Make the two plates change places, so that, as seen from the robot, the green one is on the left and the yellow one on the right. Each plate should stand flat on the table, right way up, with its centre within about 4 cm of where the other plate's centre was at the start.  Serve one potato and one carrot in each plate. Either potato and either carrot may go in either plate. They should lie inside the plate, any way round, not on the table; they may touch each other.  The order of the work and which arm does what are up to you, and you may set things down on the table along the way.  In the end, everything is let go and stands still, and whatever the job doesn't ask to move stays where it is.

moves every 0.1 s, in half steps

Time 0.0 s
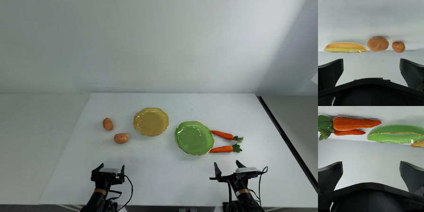C547 R581680322495531595400506493102 L440686320508541591400499510102

R500500504494502506500 L501498506495496492500
R500502507488506511500 L501498513490494486500
R502498515482510522500 L502494523484488476500
R505490522479516529500 L505484534484482466500
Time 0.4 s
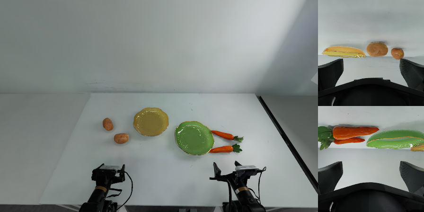C547 R581683323495539592400500495102 L440688321507548588400503507102

R507486526478518531500 L505478541482478460500
R509488527477522533500 L504478543482476460500
R508490529476524530500 L503480544482474460500
R510492530475524529500 L503482544480472461500
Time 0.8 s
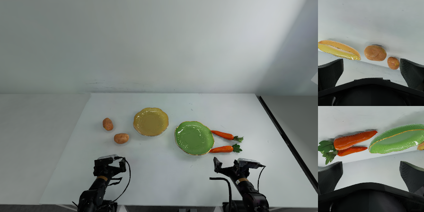C547 R582682327496554584402480508102 L441686328507558581403524492102

R511494528473526528464 L502484546480472461490
R512498526472528525464 L502486546480470464490
R513502527473530523478 L502490546480470464495
R513504527473530523495 L502492546479468463500
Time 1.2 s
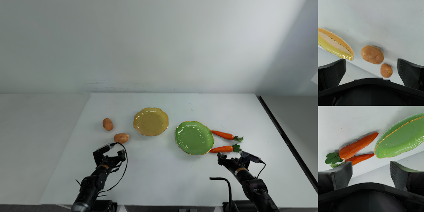C547 R584683331500566575410467528066 L441684335507566575412540473092

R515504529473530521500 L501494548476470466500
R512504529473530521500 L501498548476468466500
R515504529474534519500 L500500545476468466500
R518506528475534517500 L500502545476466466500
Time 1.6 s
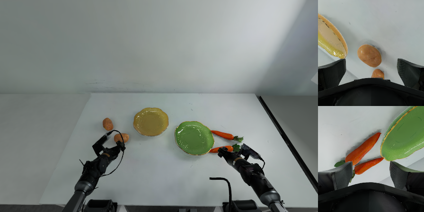C547 R585684335503577563422463550066 L440684343507574566426549453092

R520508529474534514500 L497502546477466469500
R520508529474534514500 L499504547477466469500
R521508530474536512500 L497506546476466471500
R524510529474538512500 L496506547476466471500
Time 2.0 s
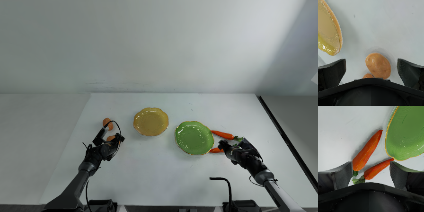C547 R587685340506586551435464567066 L440686350508581558443551436092

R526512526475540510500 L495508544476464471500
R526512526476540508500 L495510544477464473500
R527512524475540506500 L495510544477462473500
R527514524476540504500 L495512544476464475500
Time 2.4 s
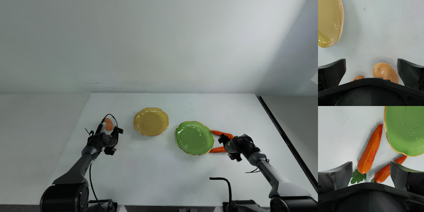C547 R590688344510593536454472584066 L439687357509587549464549420092

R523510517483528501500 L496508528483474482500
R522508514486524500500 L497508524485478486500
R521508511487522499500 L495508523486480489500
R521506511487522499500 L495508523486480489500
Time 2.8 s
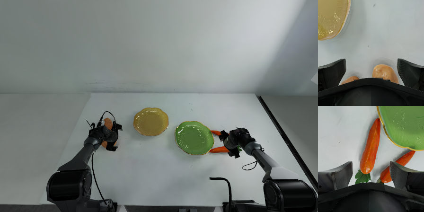C547 R592690347513596526468479592066 L438689362510590542480543412092

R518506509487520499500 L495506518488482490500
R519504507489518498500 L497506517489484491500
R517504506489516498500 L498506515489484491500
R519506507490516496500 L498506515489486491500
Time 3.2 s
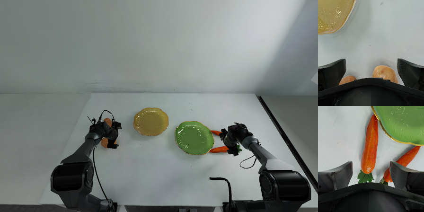C547 R594692349515597518479485597066 L437691366511592537491538408092

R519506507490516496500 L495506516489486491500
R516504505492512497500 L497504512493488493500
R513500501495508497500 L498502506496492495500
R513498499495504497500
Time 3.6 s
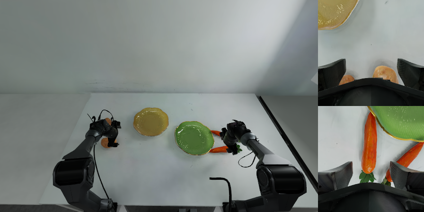C547 R594692350516598515485488598066 L436692367512593535497536407092

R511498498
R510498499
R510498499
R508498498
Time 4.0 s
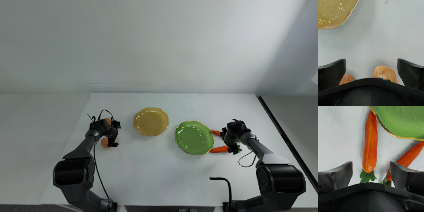C547 R595692350517598513485489598066 L436692367512593535497535406092

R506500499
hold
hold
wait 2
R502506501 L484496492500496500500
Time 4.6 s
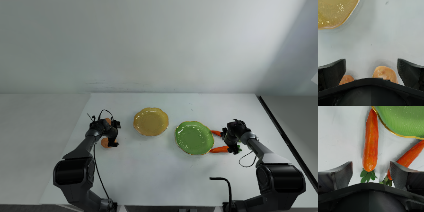C547 R596692350517598513485490598066 L436691367512593535498535406092

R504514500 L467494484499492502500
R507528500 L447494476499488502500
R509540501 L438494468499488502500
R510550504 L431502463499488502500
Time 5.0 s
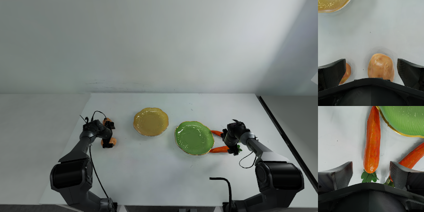C547 R597696350518598512486491599066 L427691365509593535506535406092

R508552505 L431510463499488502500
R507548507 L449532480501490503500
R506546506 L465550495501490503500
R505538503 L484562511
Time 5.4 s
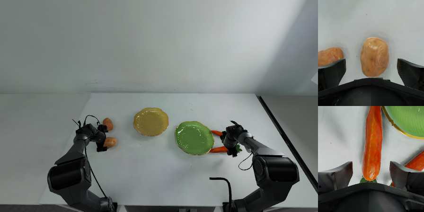C547 R599703351518598512486491599066 L418695362506593535514534407092

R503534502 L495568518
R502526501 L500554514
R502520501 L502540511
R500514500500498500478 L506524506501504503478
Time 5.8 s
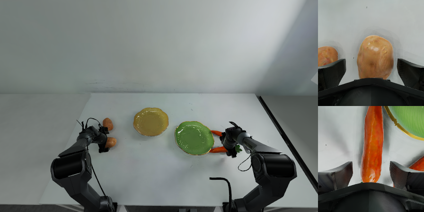C547 R600707352518598512485491599066 L417703365505593535516534407092

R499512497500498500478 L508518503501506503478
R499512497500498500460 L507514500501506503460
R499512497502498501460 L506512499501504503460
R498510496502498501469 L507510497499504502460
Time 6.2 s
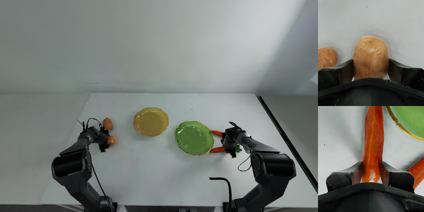C547 R600708352518598512485491598031 L417704366505593536515535407057

R498508496502500501470 L507508497499504502460
R502492485500500500470 L507494493499504502460
R504478474 L505480492499504502460
R512454455 L506448487
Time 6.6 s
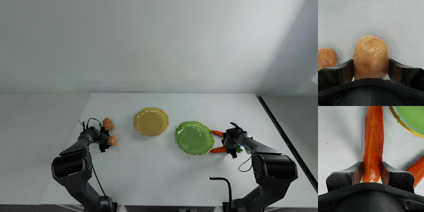C547 R601706350519597513485489598031 L418703365506594535515534407057

R516434441 L507418485
R496422455 L515404498
R476416475 L523406508
R473442490 L521438508
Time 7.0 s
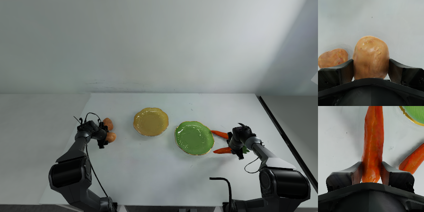C547 R602694345519597512486490599031 L420690365506594535514534407057

R479468499 L512466503
R487488499 L503486499
R488494500 L501488498
R490494501 L500488500
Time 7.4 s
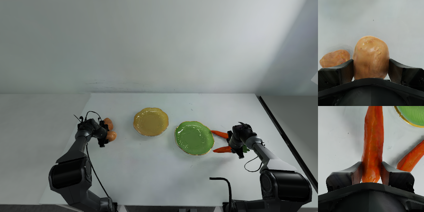C547 R601691344519597511487491599031 L421689365506594534515533407057

R490494501 L500488500
R492496502 L502490501
R494498501 L501494503
hold
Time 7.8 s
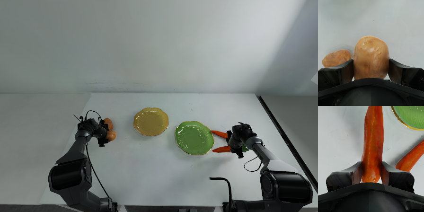C547 R600691344518598513485490598031 L421688365505594535513534407057

hold
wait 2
R489500507502494501490 L521500508501508498490
R474500514504488500490 L540498516501514498490
R458498525507480500490 L562500525500522500490
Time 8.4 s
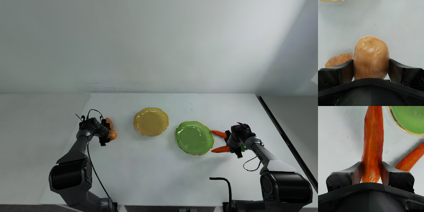C547 R598691345518598513483490598031 L424687366506593536511535407057

R448498533509474501490 L575502531500526500490
R442496539513472501490 L580508531498528499490
R440496542513470501490 L578510530498528499490
R437498543513470501490 L578510530498530499490
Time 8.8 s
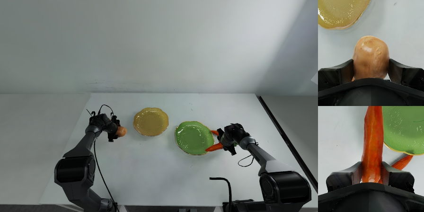C547 R588690350514597522466484593031 L438686372512593535495536407057

R437500543513470501490 L581508530498530499490
R437502543511470502490 L582508531498530499490
R438502541511470502490 L582508531498530499490
R437504543511470502490 L582508531498530499490
